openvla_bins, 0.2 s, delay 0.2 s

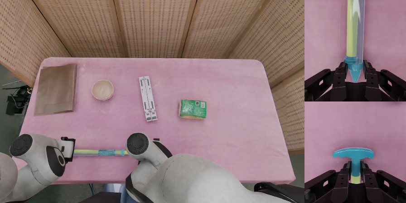R -50 253 813, -1 38 93, -1 93 -38, 17. L -408 253 809, -2 37 93, 2 93 -37, 30. Camera 877, 2 -37 -93

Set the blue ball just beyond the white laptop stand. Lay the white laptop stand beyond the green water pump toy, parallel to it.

130 122 112 128 130 128 226 129 121 112 128 129 132 254
